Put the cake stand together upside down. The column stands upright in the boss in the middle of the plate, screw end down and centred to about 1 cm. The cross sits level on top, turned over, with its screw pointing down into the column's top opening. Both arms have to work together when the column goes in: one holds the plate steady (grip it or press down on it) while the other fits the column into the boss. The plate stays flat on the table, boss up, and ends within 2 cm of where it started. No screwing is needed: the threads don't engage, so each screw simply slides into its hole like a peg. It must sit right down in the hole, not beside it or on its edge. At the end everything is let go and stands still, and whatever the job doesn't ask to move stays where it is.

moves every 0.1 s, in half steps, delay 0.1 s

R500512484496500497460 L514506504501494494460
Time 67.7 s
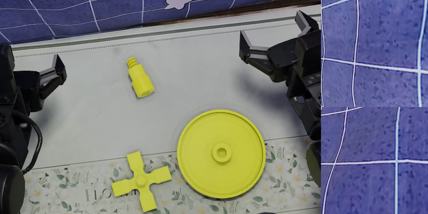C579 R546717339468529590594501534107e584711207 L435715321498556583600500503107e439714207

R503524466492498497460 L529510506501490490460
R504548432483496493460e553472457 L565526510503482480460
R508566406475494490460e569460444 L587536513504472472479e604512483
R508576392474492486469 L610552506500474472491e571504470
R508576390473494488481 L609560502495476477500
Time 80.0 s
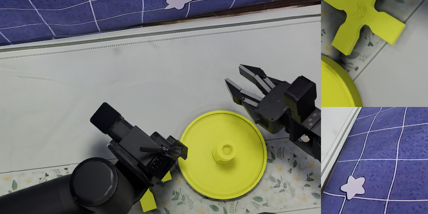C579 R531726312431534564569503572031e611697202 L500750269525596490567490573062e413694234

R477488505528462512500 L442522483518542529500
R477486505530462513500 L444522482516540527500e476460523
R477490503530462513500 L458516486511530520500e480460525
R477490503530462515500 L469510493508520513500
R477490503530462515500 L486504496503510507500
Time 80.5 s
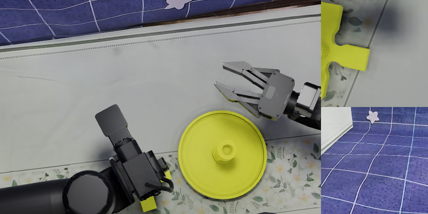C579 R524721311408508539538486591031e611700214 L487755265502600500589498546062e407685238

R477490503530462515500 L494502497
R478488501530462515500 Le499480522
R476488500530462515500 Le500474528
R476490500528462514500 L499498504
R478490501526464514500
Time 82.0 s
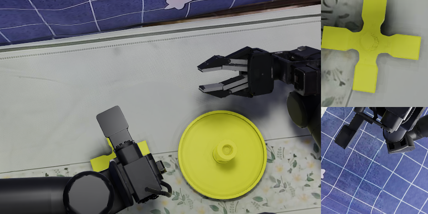C579 R515717308403483483493451587031e590708246 L486755265500600500590500543062e406679244

hold
R500500500500500502540 L490500511500500500484
R500500500500500502540 L481500521500498500484
R500502500500500500540 L459504546502494500489
R502500500500500500531 L446508561e477462503
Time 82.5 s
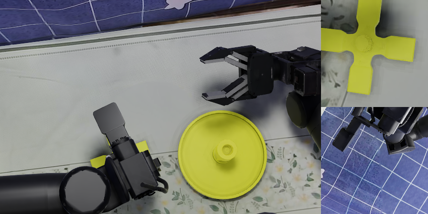C579 R515717308403483483493451587068e589708246 L484755267501600500590500544047e405677244

R502500500500500500519 L447518557502494502500e485468506
R502500500500500500508 L457528544
L474536522
L484538512
L496530501
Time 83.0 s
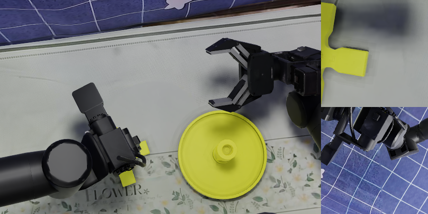C579 R515717308403483483493451587093e589708246 L475761278500600501589499546046e403673245

L498518498
L498508498
L498504500
hold
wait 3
L498502500500500500460
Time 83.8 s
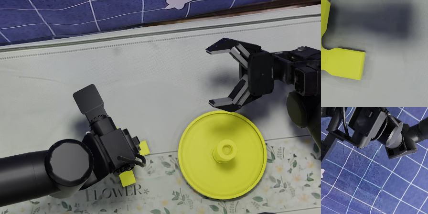C579 R515717308403483483493451587093e590708246 L474765278500600500589500546046e404674245

L498502500500500500460
L498500500500500500466
L498500500500500500481
L498500500500500500481
L498500500500500500481
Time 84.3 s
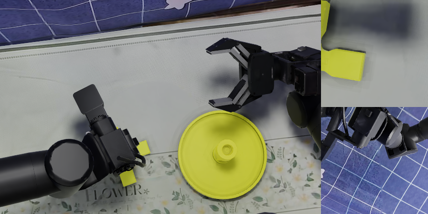C579 R515717308403483483493451587093e590708246 L474765278500600500589500546019e403674245

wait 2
L500480500
L500462500
L510432512501500490490
L517414519503502480490
L527418534508502463490
L536432542509500451490
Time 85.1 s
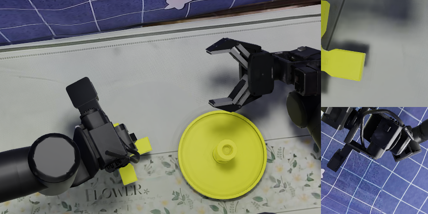C579 R515717308403483483493451587093e590708246 L477751279511599500589490545019e399668242

L534440545508496449490
L533444547508494447490
L531446547508492447490
L530446543506494446490e492510474
L532446543506494446490e498520484
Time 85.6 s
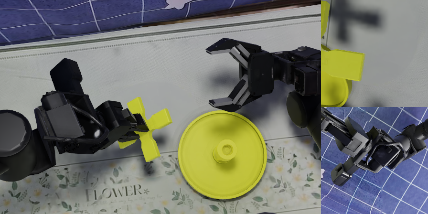C579 R515717308403483483493451587093e590708246 L487736289558581508570445545019e393664235

L532448545506492446490
L532448541506494446490
L534448542506494446490
L535450540504494448490
L535452538503496450490
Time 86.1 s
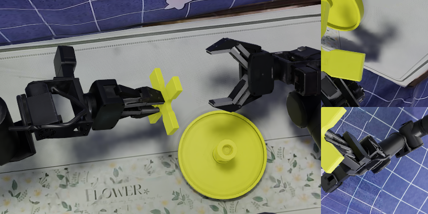C579 R515717308403483483493451587093e590708246 L496721300590541515531416544019e394669234

L526464530504496462490e528542512
L517478521504498476490e523534506
L508488511502498488490
L503494507
L502496502
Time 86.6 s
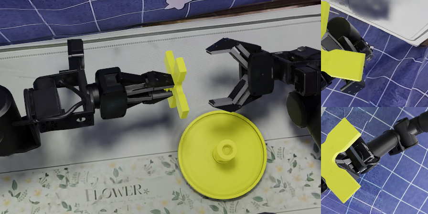C579 R515717308403483483493451587093e589708246 L501715305597518518509410543019e399676237

L502496502
L502496502
L502496502
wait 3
R490498499
R478496497
R457490491
R440488485
R442488485
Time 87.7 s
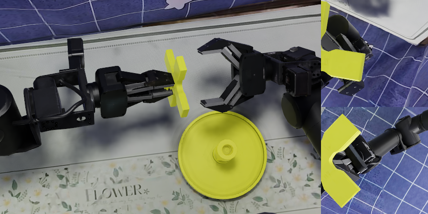C579 R510716307403483483493451587093e588709246 L501714305597518518509410542019e399676237

R449490486498498500500
R467492491
R481494493
R490498497e507496507
R494498497e509496507
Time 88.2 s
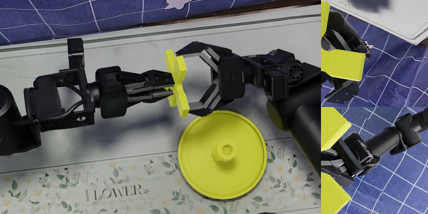C579 R501714305403483483493452587093e585710245 L501714305597518518509410542019e399676237

hold
hold
R498498502500500500472
R498500500500500500472
R498500500500500500480
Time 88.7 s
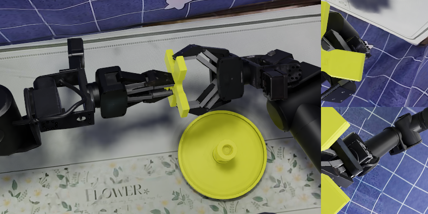C579 R501714305403484483492452587077e587709245 L501714305597518518508410542019e399676237

hold
hold
hold
R498500500500500500506
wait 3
L500502498500500500527
L500502498500500500527
L500500498500500500522
L500500500500500500506
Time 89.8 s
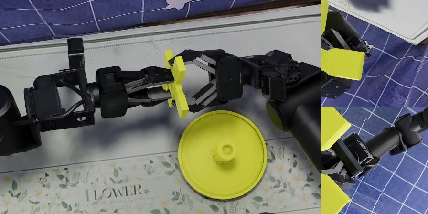C579 R500715305403484482492452587070e586709246 L501714305597518518509410542042e399676237

hold
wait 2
R514502502502498500500 L482498495
R528504502504498499500 L465494493
R538514500512492488500 L434492480
R544520492521486481500 L416490465
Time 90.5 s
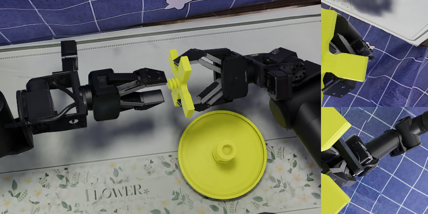C579 R504715305403486480490449586070e588709247 L496713303597517518509410542045e397674234

R534518487530482474500 L432496466
R523520479535478469500 L458498471
R520514477537474469500 L482498483
R520514477537474469500 L493500495
R520514477537476469500
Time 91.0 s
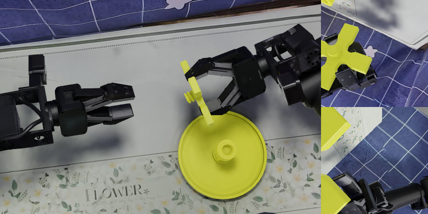C579 R511720300410519462459434563070e595704253 L484713297597518518509410542045e392670227

R522514477535476469500
R522514477535476469500
R519514479535476469500
R520514477535474469500e535464525
R520514477535474469500e536460528
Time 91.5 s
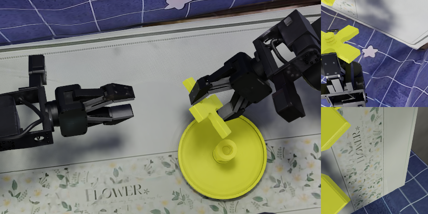C579 R516725294430557456429435528069e601698258 L484713297597518518509410542045e392670227

R524516477535474467500
R522516475535474467500
R520514477537476469500
R520512477535476469500e525464524
R520512475535474469500e524458530
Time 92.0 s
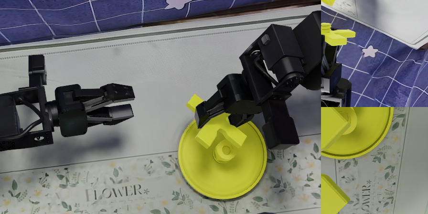C579 R522730288461586468410457492069e606692262 L484713297597518518509410542045e392670227

R526514478537474467500
R520514475535474469500
R518514474533474469500e497482522
R511518477526480476500e498478524
R514522486521484481500
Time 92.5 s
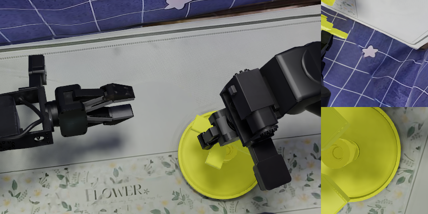C579 R527734283493600494408491463069e608686268 L484713297597518518509410542045e392670227

R509522491510492489500
R501518492
R503510496e506480515
R503506496e506478517
R506500503
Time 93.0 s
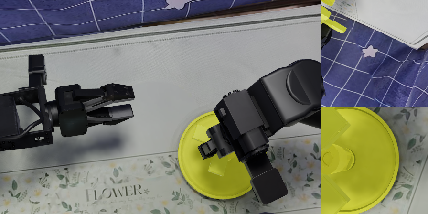C579 R528737281499600500409499458069e608684270 L484713297597518518509410542045e392670227

hold
hold
hold
R505506493
R508510487
R509512483e514482504
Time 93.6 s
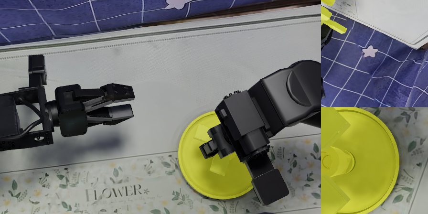C579 R529738281500600500409500458069e609683270 L484713297597518518509410542045e392670227

R508510485e513476510
R509510495
R502512498
R500512500
R500514500e500488512
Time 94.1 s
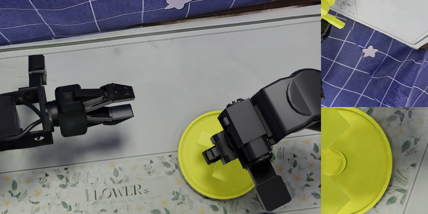C579 R530741279500600500409500458069e611680271 L484713297597518518509410542045e392670227

R500512498e500484514
R506510503
R502510502
R502510502
R500506500
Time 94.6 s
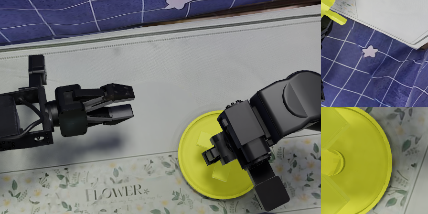C579 R530743279500600500409500458069e611679272 L484713297597518518509410542045e392670227

R500504498
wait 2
R500514498
R500524500
R500516498
R500506498
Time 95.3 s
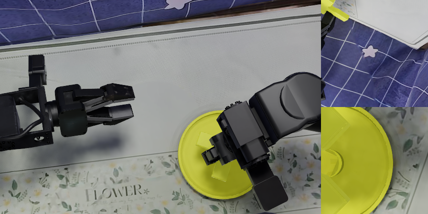C579 R531746279500600500409500458069e611679272 L484713297597518518509410542045e392670227

hold
hold
R498500500500498500524
R498500500500498500524
R500500500500500500517
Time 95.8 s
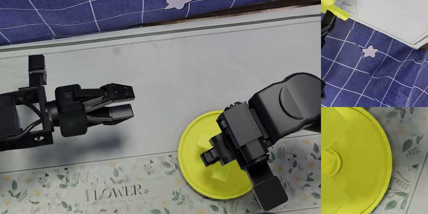C579 R530747278500600500410500457082e611680272 L484713297597518518509410542045e392670227

hold
hold
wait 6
R500488500
R500474500
R498452502
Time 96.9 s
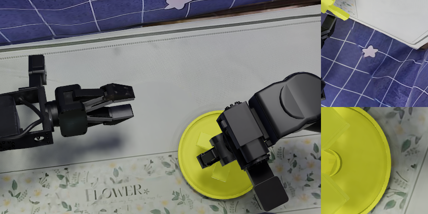C579 R531745278500600500410500457093e611679272 L484713297597518518509410542045e392670227

R498436502
R497444504e505466521
R499460504e505466521
R501480504
R500494502
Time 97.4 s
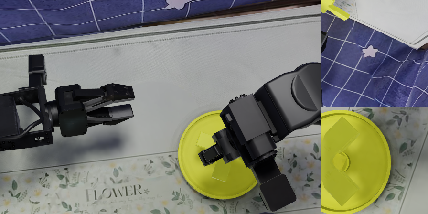C579 R531733279500600500410500457093e612673275 L484713297597518518509410542045e392670227

hold
hold
hold
hold
hold
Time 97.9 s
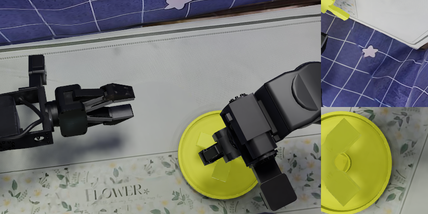C579 R531733279500600500410500457093e612673275 L484713297597518518509410542045e392670227

hold
hold
hold
hold
hold
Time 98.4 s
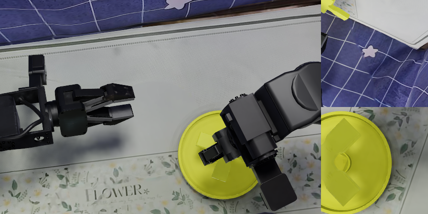C579 R531733279500600500410500457093e612673275 L484713297597518518509410542045e392670227

hold
hold
hold
hold
hold
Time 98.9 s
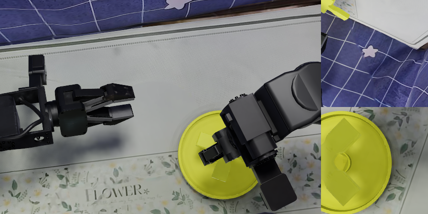C579 R531733279500600500410500457093e612673275 L484713297597518518509410542045e392670227

done
